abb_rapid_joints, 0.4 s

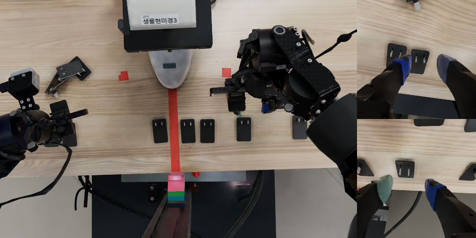R joints 35 28 -58 63 59 -26 -78, 205 -149 51, -36 0 -93, 5 -100 -2, 40. L joints -8 -54 45 94 -75 40 39, 195 229 49, 16 -2 -99, 25 -97 6, 32. Camera 154 -29 714, 6 3 -100, -2 -100 -3
T_ROB_R: MoveAbsJ [34.7,28.1,-57.7,62.8,59.2,-25.5,-78.4], vmax, fine, tool0;
T_ROB_R: g_MoveTo 40.1;
T_ROB_L: MoveAbsJ [-8.0,-54.2,45.0,94.5,-74.6,40.1,38.8], vmax, fine, tool0;
T_ROB_L: g_MoveTo 32.1;

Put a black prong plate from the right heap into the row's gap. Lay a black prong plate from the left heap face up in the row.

T_ROB_R: MoveAbsJ [32.3,41.1,-52.0,74.3,59.1,-19.3,-66.7], vmax, fine, tool0;
T_ROB_R: g_MoveTo 29.2;
T_ROB_L: MoveAbsJ [16.8,-33.8,31.3,92.9,-65.1,43.2,-9.3], vmax, fine, tool0;
T_ROB_L: g_MoveTo 20.8;
